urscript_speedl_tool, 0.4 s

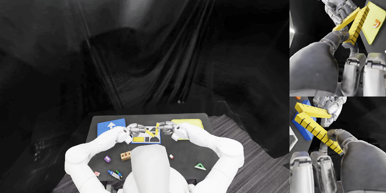R 66 995 544, -98 12 -17, 2 -76 -64, 9, tips -40 -88 194, -39 -102 193, -22 -77 99, -3 -78 93, 16 -85 82. L -23 1002 531, 98 15 -16, -2 76 65, 9, tips -44 82 193, -45 99 191, -28 75 100, -8 77 94, 9 86 86. Camera 1231, -2 75 66, 100 3 0

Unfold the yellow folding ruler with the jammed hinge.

speedl(in_tool([-0.020, -0.042, -0.019, -0.05, -0.60, 0.09]), a=5) # right
rq_move(255) # right
set_thumb([0.000, 0.000, 0.000]) # right
set_index([0.000, 0.000, 0.000]) # right
set_middle([0.000, 0.000, 0.000]) # right
set_ring([0.000, 0.000, 0.000]) # right
set_little([0.000, 0.000, 0.000]) # right
speedl(in_tool([0.012, 0.035, -0.032, -0.02, -0.56, -0.11]), a=5) # left
rq_move(255) # left
set_thumb([0.000, 0.000, 0.000]) # left
set_index([0.000, 0.000, 0.000]) # left
set_middle([0.000, 0.000, 0.000]) # left
set_ring([0.000, 0.000, 0.000]) # left
set_little([0.000, 0.000, 0.000]) # left
